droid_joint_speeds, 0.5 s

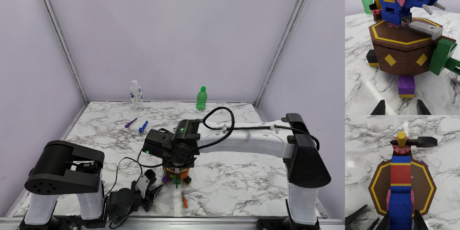R joints 74 114 99 -65 28 72, 192 -22 140, 50 0 -87, -1 -100 -1, 22. L joints -81 120 19 81 -35 -12, 153 55 29, 69 -67 -27, -70 -72 -1, 39. Camera -174 1 659, 77 -1 -64, 0 -100 1

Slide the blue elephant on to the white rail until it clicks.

[0.00, -0.01, 0.00, -0.01, -0.01, 0.00, 0.88, 0.06, 0.06, 0.10, -0.02, 0.06, 0.03, 0.60]
